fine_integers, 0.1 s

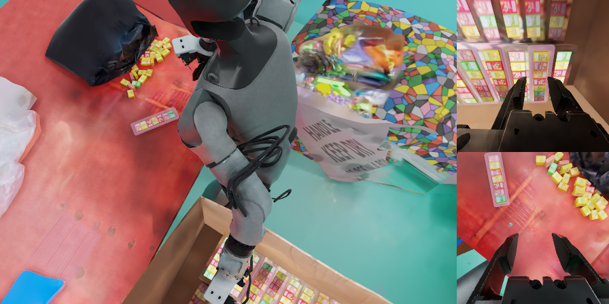R 222 -122 79, 31 34 -89, 73 -68 -1, 55. L -164 282 -39, 6 0 -100, 100 -1 6, 34. Camera -244 418 1047, 23 -35 -91, -84 -54 0
22206,-12237,7865,-26396,-11503,-6334,5470,-16428,28236,-3933,21965,21837,631,3442

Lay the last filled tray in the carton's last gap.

22208,-12229,7866,-26410,-11503,-6327,5616,-15376,28450,1083,22444,20143,2041,4654
